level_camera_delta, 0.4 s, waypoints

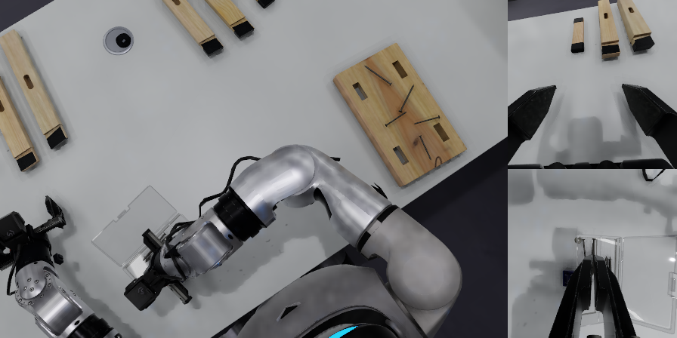R -164 731 -46, -45 86 -23, -69 -17 70, 1. L -392 741 55, -48 53 70, 85 10 51, 85. Camera 773, 0 98 18, 100 0 0

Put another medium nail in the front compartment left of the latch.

R501516499499500499513 L500500500
